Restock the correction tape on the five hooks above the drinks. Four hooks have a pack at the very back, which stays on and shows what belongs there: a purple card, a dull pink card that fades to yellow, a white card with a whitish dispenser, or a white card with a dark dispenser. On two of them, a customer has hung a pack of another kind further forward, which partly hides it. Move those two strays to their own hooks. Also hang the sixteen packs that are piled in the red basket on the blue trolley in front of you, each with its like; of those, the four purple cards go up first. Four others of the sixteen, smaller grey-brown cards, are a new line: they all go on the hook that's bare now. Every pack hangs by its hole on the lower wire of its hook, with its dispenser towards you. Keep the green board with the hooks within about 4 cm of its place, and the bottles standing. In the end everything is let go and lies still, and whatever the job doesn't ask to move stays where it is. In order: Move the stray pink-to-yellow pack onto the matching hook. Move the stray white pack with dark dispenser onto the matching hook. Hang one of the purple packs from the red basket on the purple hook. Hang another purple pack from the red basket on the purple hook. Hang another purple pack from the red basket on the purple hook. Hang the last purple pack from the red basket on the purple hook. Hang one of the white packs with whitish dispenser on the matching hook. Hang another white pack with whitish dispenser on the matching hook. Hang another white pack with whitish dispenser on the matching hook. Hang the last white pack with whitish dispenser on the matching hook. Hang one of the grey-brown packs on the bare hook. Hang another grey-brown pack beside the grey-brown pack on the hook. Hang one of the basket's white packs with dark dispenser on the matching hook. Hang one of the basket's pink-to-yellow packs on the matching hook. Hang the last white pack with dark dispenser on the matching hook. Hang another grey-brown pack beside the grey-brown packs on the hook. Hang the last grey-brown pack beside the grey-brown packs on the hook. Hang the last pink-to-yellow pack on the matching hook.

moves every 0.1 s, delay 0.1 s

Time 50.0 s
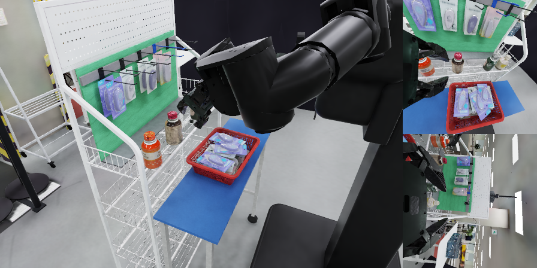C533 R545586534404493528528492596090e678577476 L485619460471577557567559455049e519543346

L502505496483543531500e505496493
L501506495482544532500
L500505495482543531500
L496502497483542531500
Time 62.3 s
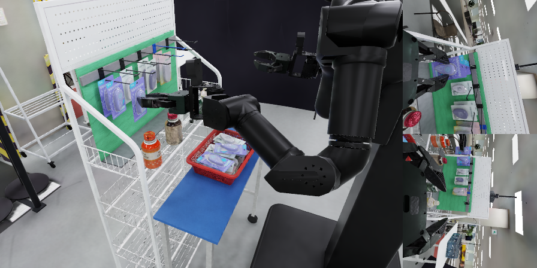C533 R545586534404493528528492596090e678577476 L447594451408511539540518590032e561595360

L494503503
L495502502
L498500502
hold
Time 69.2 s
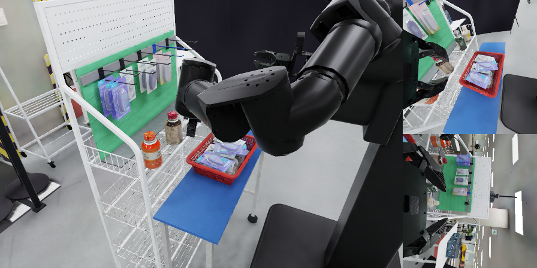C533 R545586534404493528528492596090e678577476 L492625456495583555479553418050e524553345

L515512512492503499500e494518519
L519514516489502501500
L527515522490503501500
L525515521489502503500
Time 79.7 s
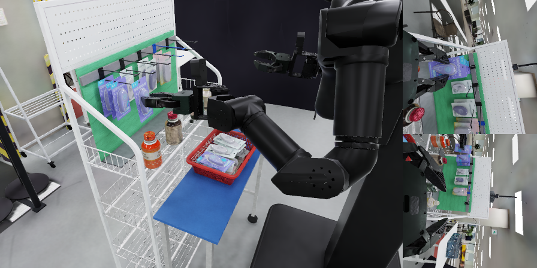C533 R545586534404493528528492596090e678577476 L450593449409510540541517590033e564595359

L496502503
L496502503
L496502503
L495503503
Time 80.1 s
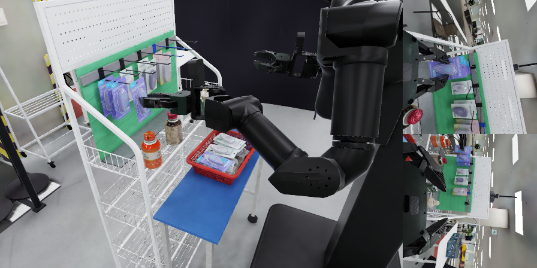C533 R545586534404493528528492596090e678577476 L449593450409510540541517590033e563595360

L494503504
L496502503
L498501501
hold
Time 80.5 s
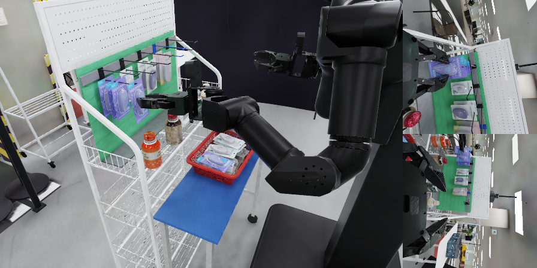C533 R545586534404493528528492596090e678577476 L447594451409510540541517590033e561595361

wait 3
L496501502
L492503504
L487503506
L486502507
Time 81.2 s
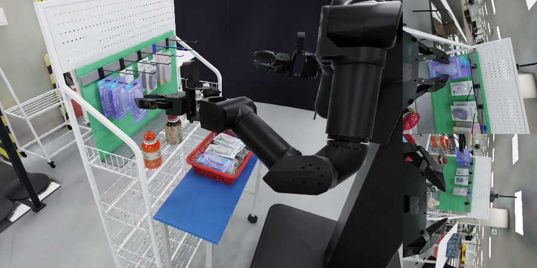C533 R545586534404493528528492596090e678577476 L445595452409510540541517590033e560595362

L487500506
L493500504
L494500503
L494501503
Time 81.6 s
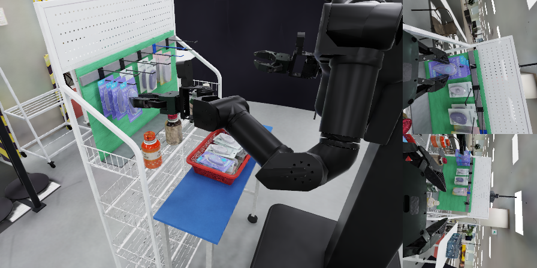C533 R545586534404493528528492596090e678577476 L440595454409510540541517590033e557596365

L493501503
L493501504
L493501504
L493501503
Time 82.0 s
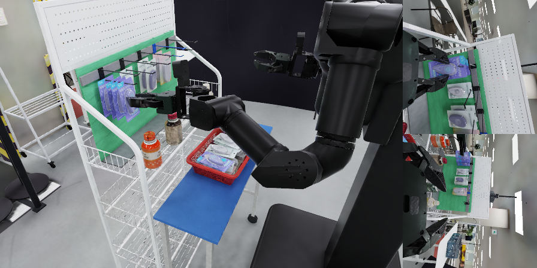C533 R545586534404493528528492596090e678577476 L437595455409510540541517590033e555596367

L496501502
L499500501500500500518
L500500501500500500518
L500500500500500500515
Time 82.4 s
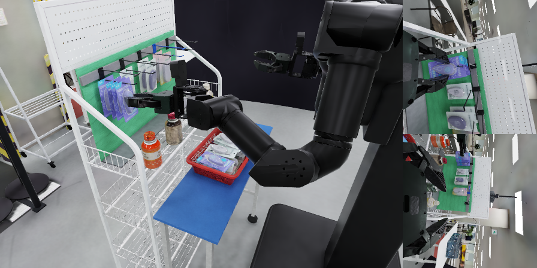C533 R545586534404493528528492596090e678577476 L436596456409510540541517590034e554596368

L500500500500500500506
hold
hold
hold
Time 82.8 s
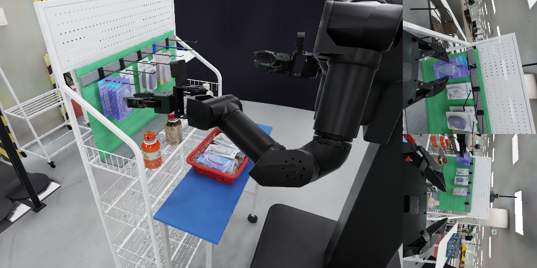C533 R545586534404493528528492596090e678577476 L436595456409510540541517590049e554596367

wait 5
L511501495
L522501490
L531504490499503497500
L535504491498505494500
L536504491497506494500
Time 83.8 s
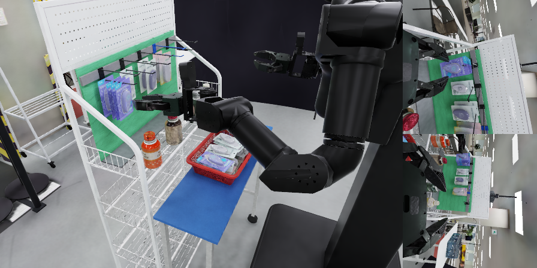C533 R545586534404493528528492596090e678577476 L445597453410513542544517588049e559595362

L523501495499504497500
L523505497498506494500
L530508498496509489500
L523504497496507492500
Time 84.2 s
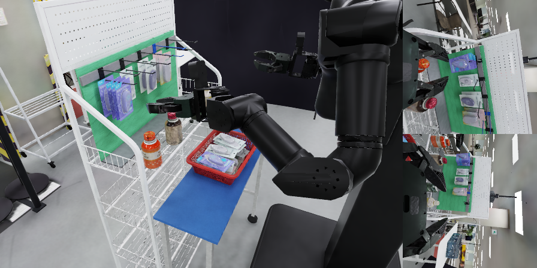C533 R545586534404493528528492596090e678577476 L457600451416523549553515583049e564592354

L522504500497507492500
L528511501496510488500
L528512502496511486500
L525513502496510486500
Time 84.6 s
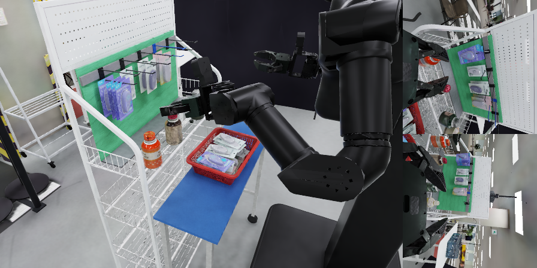C533 R545586534404493528528492596090e678577476 L468604452429539558566509575049e563588349

L522515505497509486500
L519516506497509485500
L518519507497508484500
L516518506497508485500
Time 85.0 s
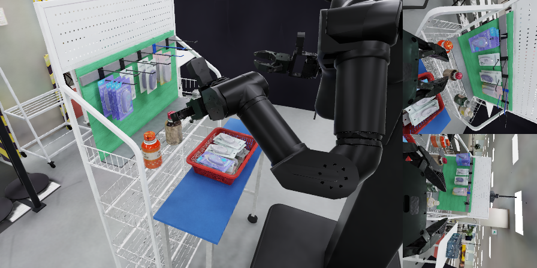C533 R545586534404493528528492596090e678577476 L478611454448556565576495565049e558587350

L517519508497509484500
L517520507497509484500
L519521508496508484500
L521523509494507484500
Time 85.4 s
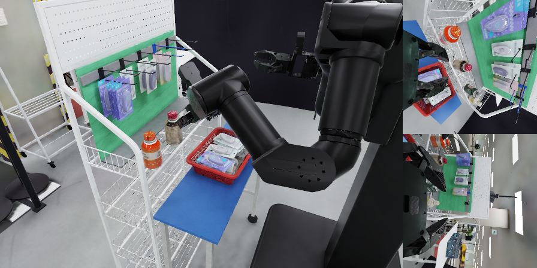C533 R545586534404493528528492596090e678577476 L486619457472568567581479555049e549587355

L522523510490504487500e475499523
L522524510487501490500e477502528
L514518505491501494500
L514516507490499497500
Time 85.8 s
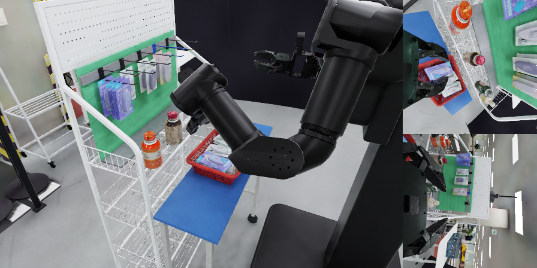C533 R545586534404493528528492596090e678577476 L495628460486580559579473555049e540588364

L517520505484496498500
L526524511481497497500e475490516
L523526508479496497500e470483513
L521525504481497498500
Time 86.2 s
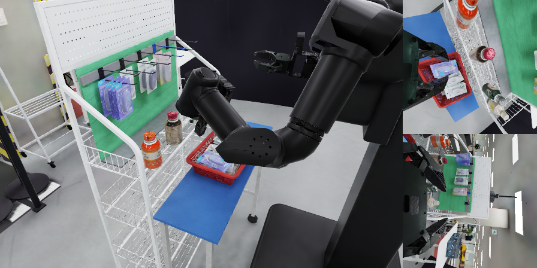C533 R545586534404493528528492596090e678577476 L501635464488589543575480563049e535588372

L518519506485498498500
L515514506489499499500e486492516
L507508503494499500500e485488504
L505507500494499500500
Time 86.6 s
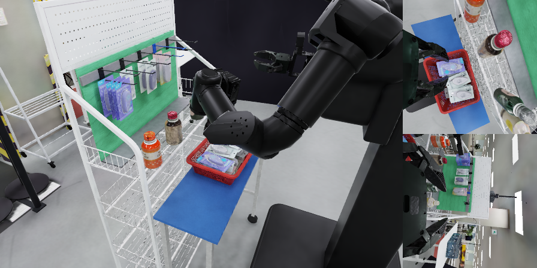C533 R545586534404493528528492596090e678577476 L509643466489597522572493569049e528585379

L506506502494499499500
L508507504495499499500
L505506502495499500500e487489505
L506505502495499499500e484485504
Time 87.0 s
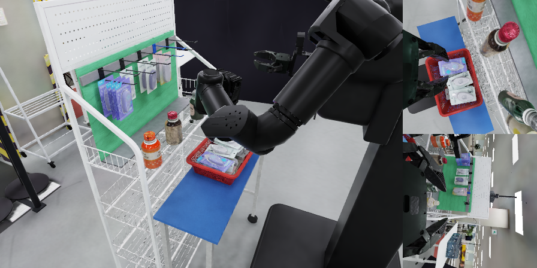C533 R545586534404493528528492596090e678577476 L511646467490599513571498571049e526584383

L502504500495500500500
L504506501496500500500
L504504501497499500500
L502502501e491490502
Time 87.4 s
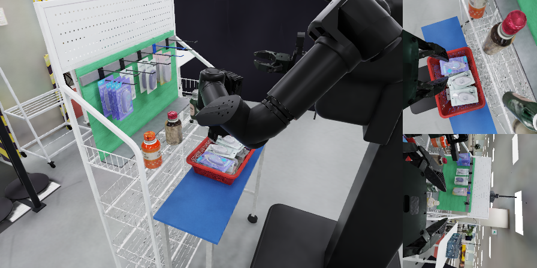C533 R545586534404493528528492596090e678577476 L513647468490599508570502571049e522581385

Le490489499
L498499499
hold
hold
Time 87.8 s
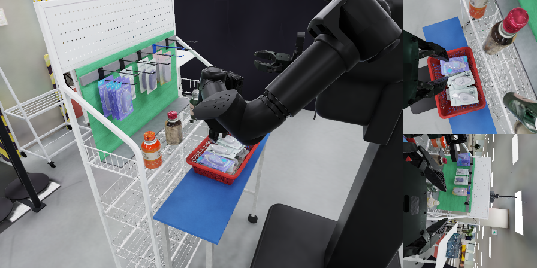C533 R545586534404493528528492596090e678577476 L513648468490599506570503572049e520578386

hold
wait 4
L494513496498501497500
L488527493496501493500
L485528491495500493500
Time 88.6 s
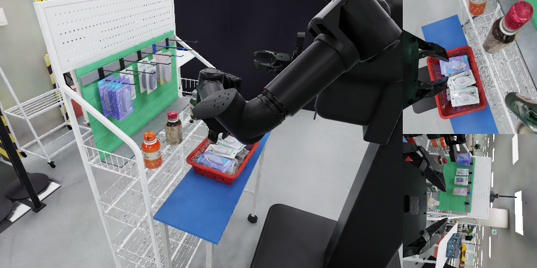C533 R545586534404493528528492596090e678577476 L513651467494600505571501571049e519577387

L489526494496499496500e491490511
L493527496498499498500e493492510
L495524496
L499519497
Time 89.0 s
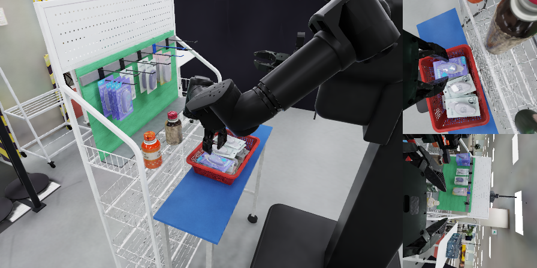C533 R545586534404493528528492596090e678577476 L509662465499600502570499571049e517575391

L501515500
L502515499
L501509499499501499469
L502504499499500499469
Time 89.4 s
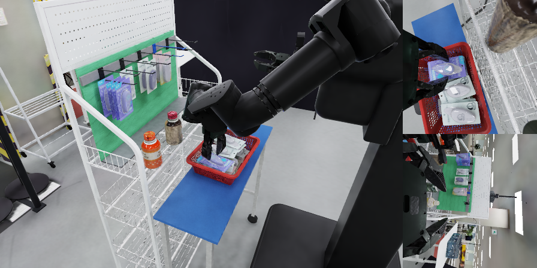C533 R545586534404493528528492596090e678577476 L508668465499600501570500571046e518576393

L500500500500500500476
L500501499500500500486
L500501499500500500486
L500501499500500500486
L500488499500500502490
L500476500501500503490
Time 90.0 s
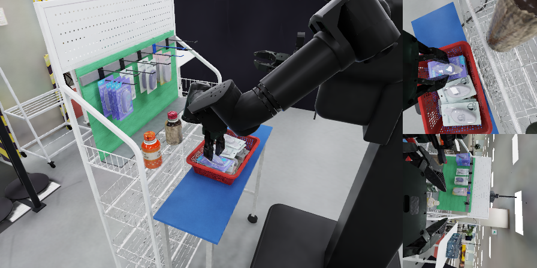C533 R545586534404493528528492596090e678577476 L509668465500600501570499571032e518576393

L500459503505500508490
L499448503507500513490
L503465504505501509490
L504487504503502502490e497495494
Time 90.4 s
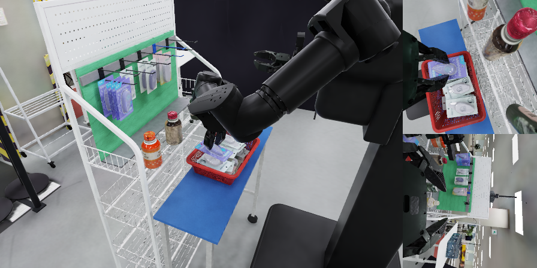C533 R545586534404493528528492596090e678577476 L508652465487599505570505572032e517575384

L501500500e497495499
hold
hold
hold
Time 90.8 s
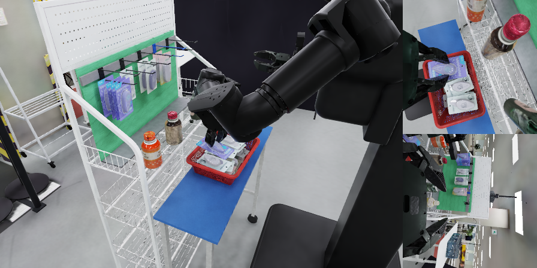C533 R545586534404493528528492596090e678577476 L508651465486599507570505571032e517573382

hold
L491486496504499507490
L482472491508498514490
L481466488509498516490
L484466489509499515490e502485465
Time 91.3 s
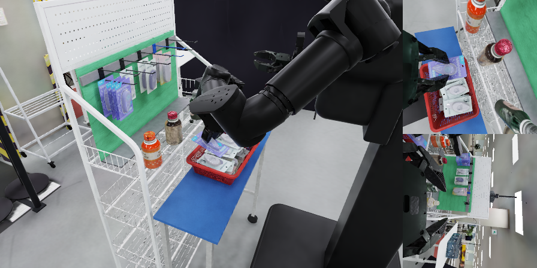C533 R545586534404493528528492596090e678577476 L503644462473595513568509573033e517571374

L483466489509499515490e503483465
L482466489509499515490
L484467489510499515490
L484467488510499515490
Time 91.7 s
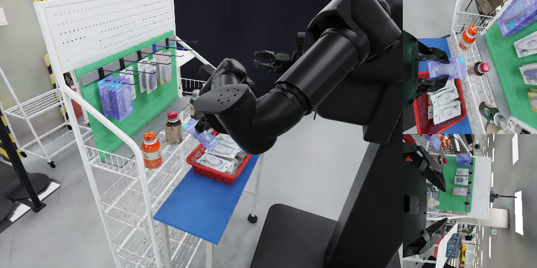C533 R545586534404493528528492596090e678577476 L494630458452584524563515576033e519566361

L484467488509499515490
L483467489509499515490
L484468488509499515490
L484468487509498515490
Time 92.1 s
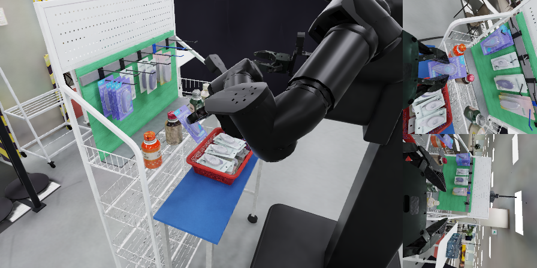C533 R545586534404493528528492596090e678577476 L486616453433567533558518580033e524560349

L483469489509498514490
L481470489509499514490
L475474491508499515490
L470478493508498515490
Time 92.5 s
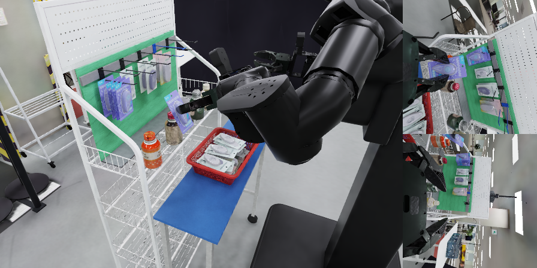C533 R545586534404493528528492596090e678577476 L477602449419545539551520584033e529554340

L467485497507498513490
L467491498506498511490
L470494500505498509490
L483499499503499504490
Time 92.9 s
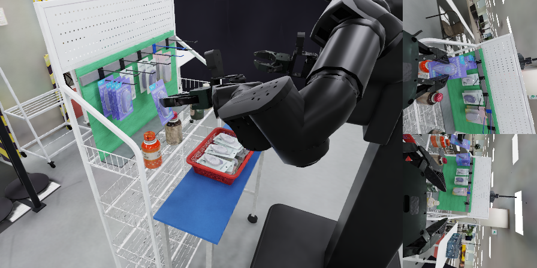C533 R545586534404493528528492596090e678577476 L464594448412524541545520587033e531555339

L486501500502500503490
L484499502502500504490
L483500501502499504490
L486500501502499504490e502511505
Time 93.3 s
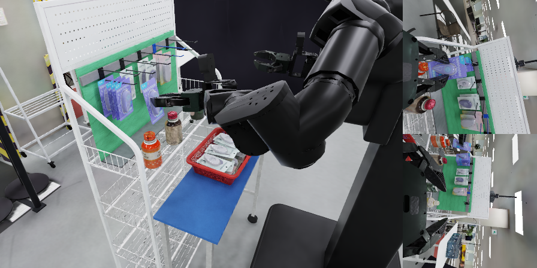C533 R545586534404493528528492596090e678577476 L458593448410517541544519588033e530557341

L489500501501499503490e502510504
L491501500501499502490
L492500501
L492501501501500502490
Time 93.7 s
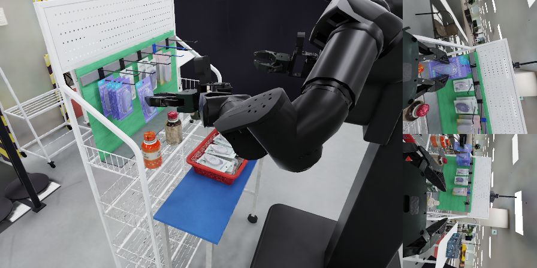C533 R545586534404493528528492596090e678577476 L454593449409513540542519589033e530560342

L492499501
L493500500501500502490
L496500500
hold
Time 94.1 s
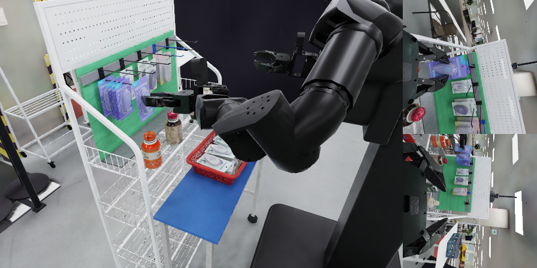C533 R545586534404493528528492596090e678577476 L451592449409510540542519589033e530561343

hold
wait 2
L498502501
L496503502
L495502502
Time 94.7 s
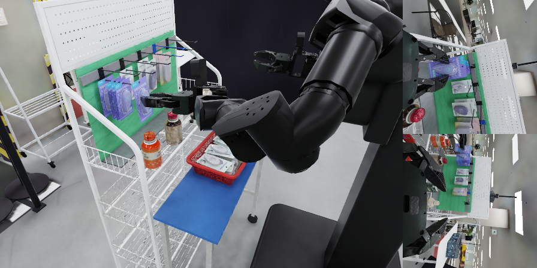C533 R545586534404493528528492596090e678577476 L450593450409510541542519589033e530562344

L495500502
L495500502
L495501502
L494502502
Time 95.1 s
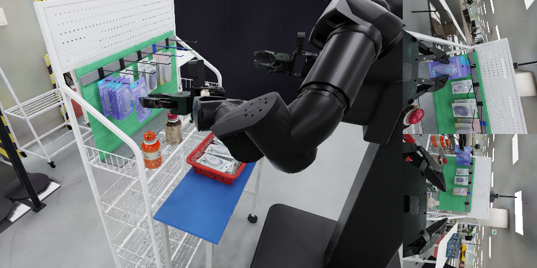C533 R545586534404493528528492596090e678577476 L449594450409510541542519589033e530563345

L493502502
L494501501
L497499500
hold
